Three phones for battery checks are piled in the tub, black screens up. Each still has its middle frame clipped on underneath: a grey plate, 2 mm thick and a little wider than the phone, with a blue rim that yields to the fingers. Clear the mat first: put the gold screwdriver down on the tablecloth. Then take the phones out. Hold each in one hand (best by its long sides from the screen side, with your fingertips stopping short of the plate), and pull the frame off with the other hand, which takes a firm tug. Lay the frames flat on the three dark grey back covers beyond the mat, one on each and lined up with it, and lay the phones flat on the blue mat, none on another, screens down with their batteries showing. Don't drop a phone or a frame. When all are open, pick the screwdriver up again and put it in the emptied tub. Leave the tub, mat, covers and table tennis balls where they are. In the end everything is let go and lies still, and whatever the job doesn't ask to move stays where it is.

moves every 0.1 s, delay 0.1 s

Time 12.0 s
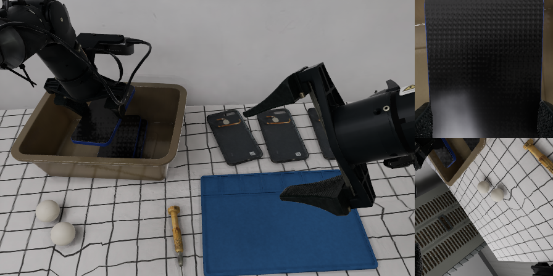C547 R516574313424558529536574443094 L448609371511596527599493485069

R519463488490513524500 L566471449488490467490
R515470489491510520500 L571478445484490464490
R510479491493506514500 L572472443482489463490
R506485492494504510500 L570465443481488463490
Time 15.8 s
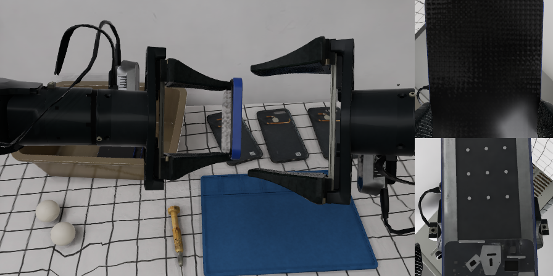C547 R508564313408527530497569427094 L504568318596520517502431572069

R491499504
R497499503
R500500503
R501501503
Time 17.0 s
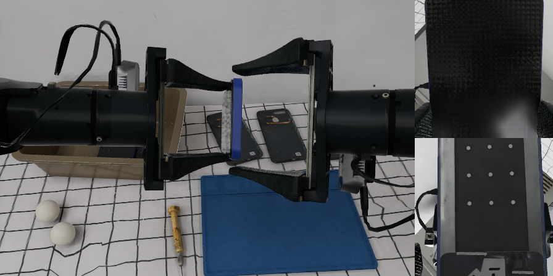C547 R505564314409527531496570428094 L504568318596520517502431572069

R499500499500499500460
R499500499500499500460
R500500499500499500460
R507500499500499500460
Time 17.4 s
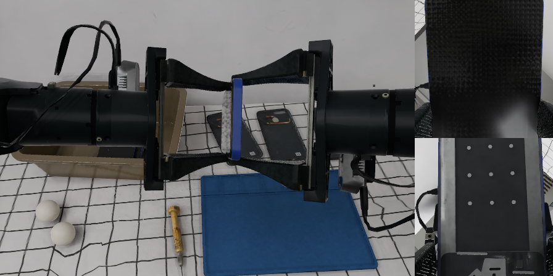C547 R505564314409527531496570428073 L504568318596521517502431572069

R513501498500499500460
R523503499501499499490
R533505501501499497490
R537518518507495485490 L499501501
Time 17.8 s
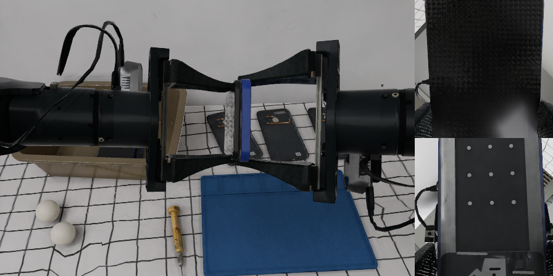C547 R508564313407526528498569428073 L505567317597520515503431572069

R537531533513491474490 L497502504
R528539540517483466490 L499502502
R525543543518480462490
R524545546518480460490
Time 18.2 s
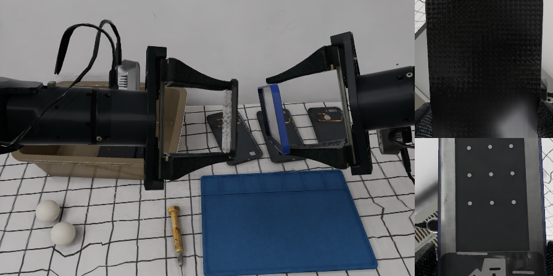C547 R518573325415546525524576440073 L504567318596520517502430572069

R524545547518481460490
R524545548518481460490
R522545548519480459490
R522544550519480459490
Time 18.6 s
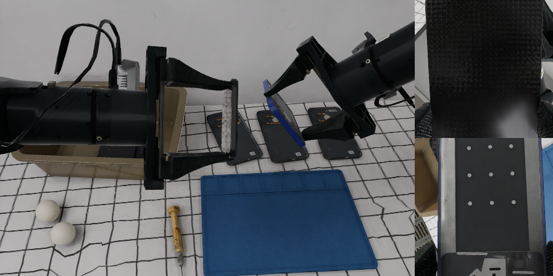C547 R526588342437575521567566466073 L504567318596520517502430572069

R522542552520481459490
R522539554520482461490
R522536554520483462490
R519529547518485468490
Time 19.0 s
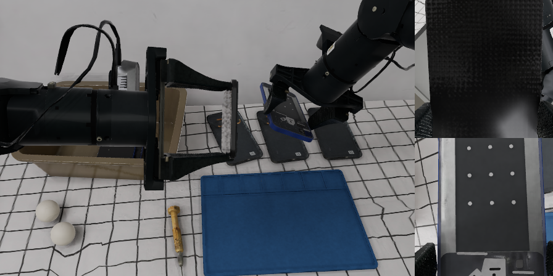C547 R532606360473592528596528499073 L504568318596521517502430572069

R517523541516487472490
R512513530513491481490
R508506522510494487490
R504500514507497493490
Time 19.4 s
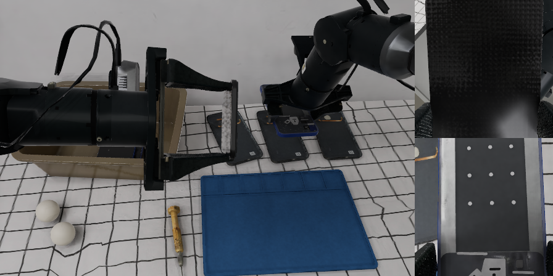C547 R536614369491593536599505513073 L504568318596521517502430572069

R502496510505499497490
R501494507504500499490
R501494506503500500490
R501494506503500500490
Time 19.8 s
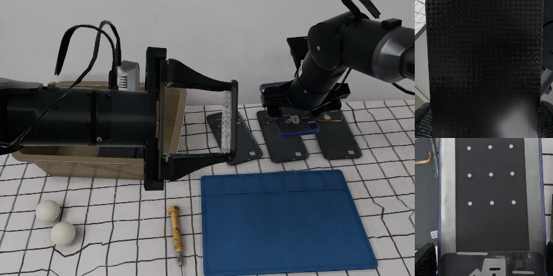C547 R536614371494592538599500515073 L504568318596521517502430572069

R501494505503501500490
R501496504
R501497503
R501498502
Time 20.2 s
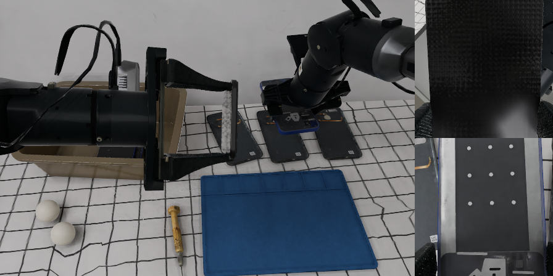C547 R536614372494591540599499515073 L504568318596521517502430572069

R500498501
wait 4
R501506501
R501512502
R502528504501500500490
R503545504500501500490
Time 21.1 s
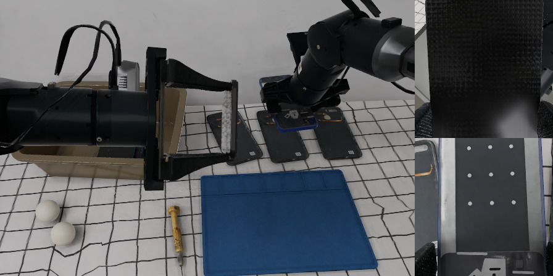C547 R536614373493590543599500515073 L504568318596521517502430572069

R503551503
R504549503
R505540503
R505533503
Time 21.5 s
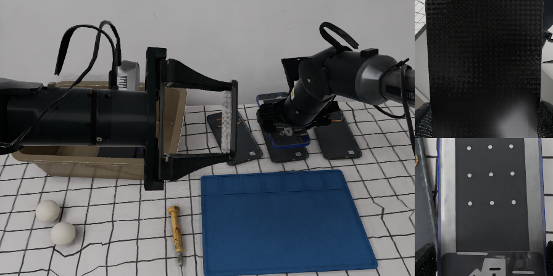C547 R536628375493590543599500515073 L504568318596521517502430572069

R504526501
R504521500
R504515498
R504511497
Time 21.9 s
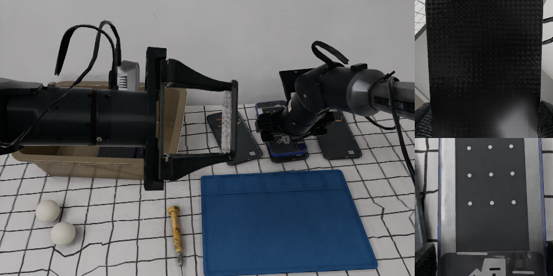C547 R536634376493590543599500515073 L504568318596521517502430572069

R505508497
R505508496
R505508496
R505508496
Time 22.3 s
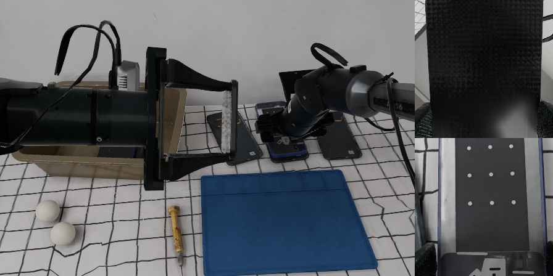C547 R536635376493590543599500515073 L504568318596521517502430572069

R504506497
R502504498
R501502499
hold
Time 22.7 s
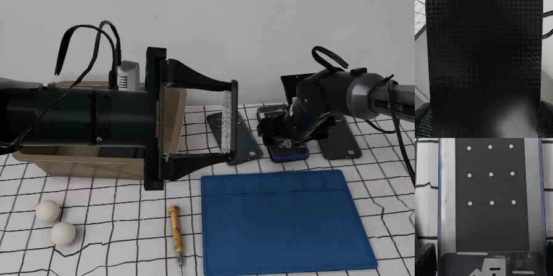C547 R537636375494591542599500514073 L504568318596521517502430572069

hold
hold
R500500500501500500514
R500500500501501500514
R500499500501501500511
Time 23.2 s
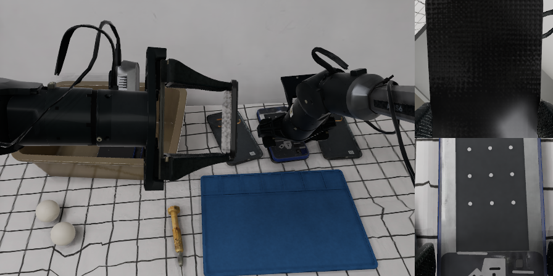C547 R537637375494590542599500514080 L504568318596521517502430572069

R499499500
hold
R498499500
R498491497
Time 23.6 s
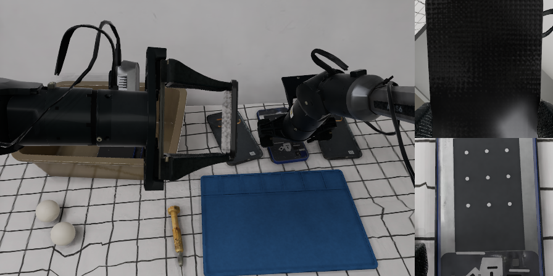C547 R537637375495590543599500513086 L504568318596521517502430572069

R499483495
R497465484497502505500
R495449474494505511500
R488443459488510522500
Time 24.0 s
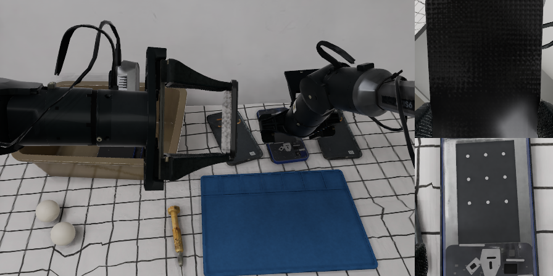C547 R537628372492590542599504511086 L504568318596521517502430572069

R483443450484514531500
R482446445482517536500
R481448443481517538500
R480447443481517539500
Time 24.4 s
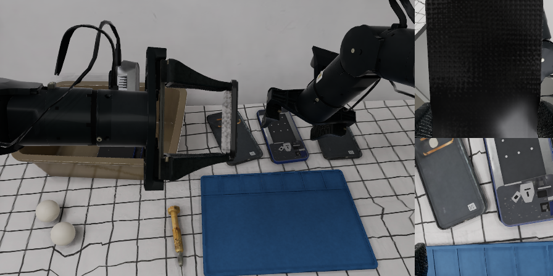C547 R532612358469590532593535492086 L504568318596521517502430572069

R479446444481517539500
R478444444481517539500
R477443445481517540500
R477442445482517540500
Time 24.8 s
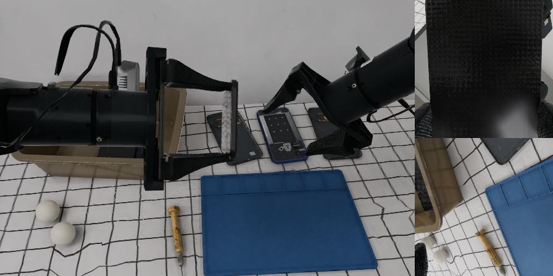C547 R526592338437573525562567460086 L504568318596521517502430572069

R478441446482517540500
R478442447482516540500
R479442448482516540500
R473451458486512534500
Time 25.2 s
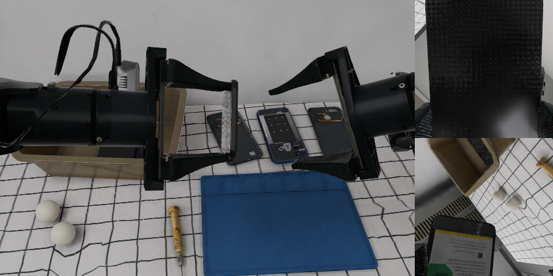C547 R520574321417547530520575436086 L504568318596521517502430572069

R467460468489508528500
R465475483493503518500
R466486496497501511500
R473492500499500506500
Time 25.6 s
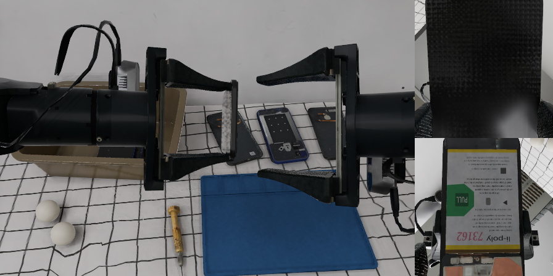C547 R509565313410530531499570429086 L504568318596521517502430572069

R478496503500499504500
R487495503500499503500
R492494503
R495494502
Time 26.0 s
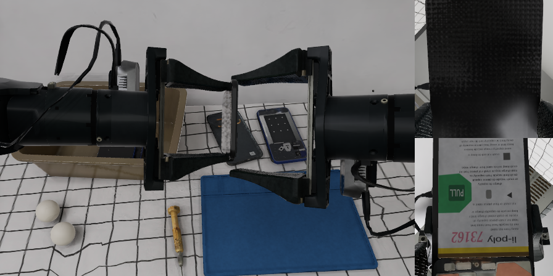C547 R505566313409529531497569428086 L504568318596521517502430572069

R496495502
R497495501
R497495501
R497496501
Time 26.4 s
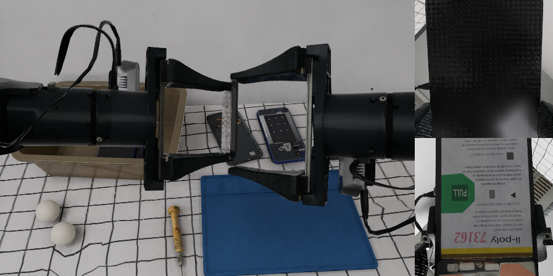C547 R505565313409528531497569428086 L504568318596521517502430572069

R498497500
R498499499
R499499498
R499499498
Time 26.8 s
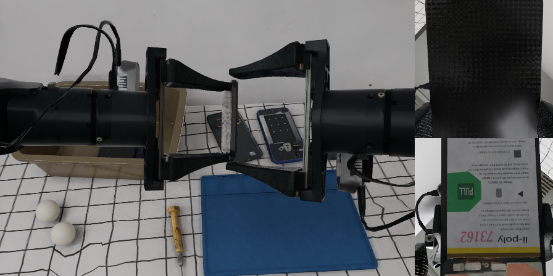C547 R504564314409527531496570428086 L504568318596521517502430572069

hold
hold
hold
hold
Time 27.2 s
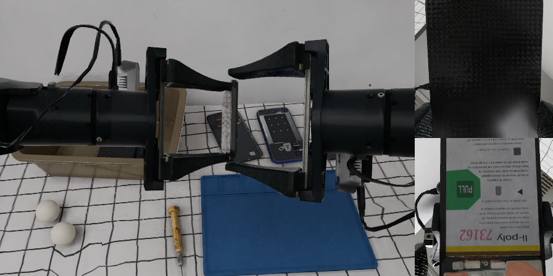C547 R504564314409527531496570428086 L504568318596521517502430572069

hold
hold
R500501500500500500460
R499501500500500500460
R500501500500500500460
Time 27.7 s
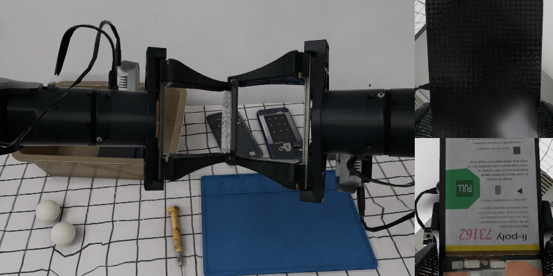C547 R504564314409527531496570428069 L504568318596521517502430572069

R500501499500500500460
R500501499500500500460
R500501500500500500460
hold
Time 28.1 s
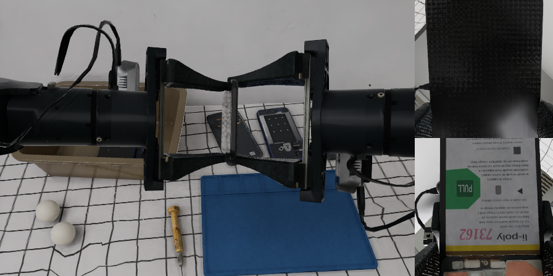C547 R504564314409527531496570428069 L504568318596521517502430572069

hold
L500500500500500500525
L500500500500500500525
L500500500500500500520
hold
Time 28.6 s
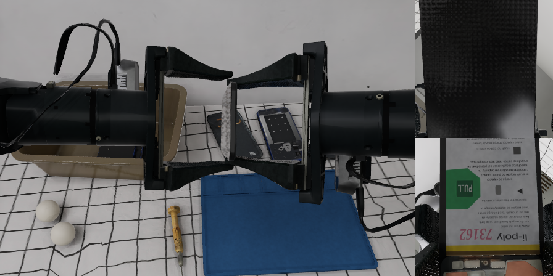C547 R504565313409527530497570428069 L504567318596520517502430572092

hold
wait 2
L492499498500498502500
L484496496500496504500
R508499500 L473506500505498514500
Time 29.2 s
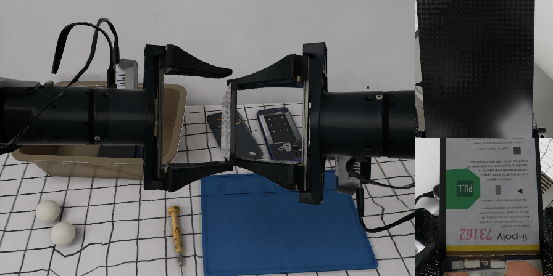C547 R504565313409527530497570428069 L502565317596520519501430571093

R515500499 L465519506510499525500
R520514500505496491490 L465535519516505534500
R523526501510491481490 L467543530521509538500
R516540502514487470490 L464548540522512541500
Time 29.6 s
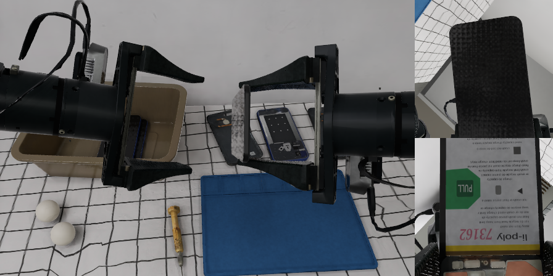C547 R508567314409531530501571429069 L493571320589542520521425562093

R509549505516484464490 L460551546522514542500
R504553509517484462490 L453547550522515542500
R502554512518485461490 L447543553522515542500
R501553515519486461490 L441536557522515543500
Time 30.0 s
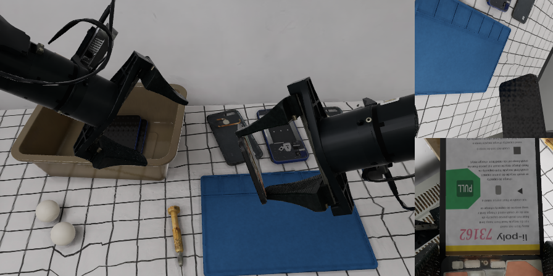C547 R511583314421559519541573445069 L480586333566573519563432538093

R500552518520486461490 L437531559522515543500
R499551519521486462490 L436523560520515542500
R497549520521486463490 L436517559518515541500
R495547521522486463490 L444510551515512535500
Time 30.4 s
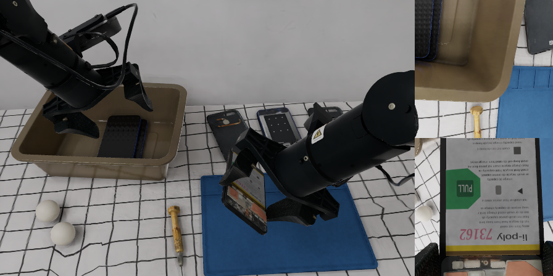C547 R510605316454586520582550473069 L459596353528592529595469509093

R493545522522486464490 L452505544513510530500
R492543522522486466490 L465501533510507522500
R490541521521486469490 L475499525507506516500
R491538517517488476490 L485499516505504509500
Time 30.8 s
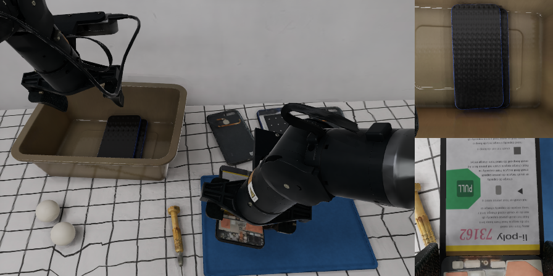C547 R509621319484593532598519494069 L447598362508593535600493498093

R494536514513491482490 L491499510503502505500
R496530511509495490490 L495499507503501503500
R496525509506497496490 L497499507503500502500
R495518507504498500490 L497499507502500502500
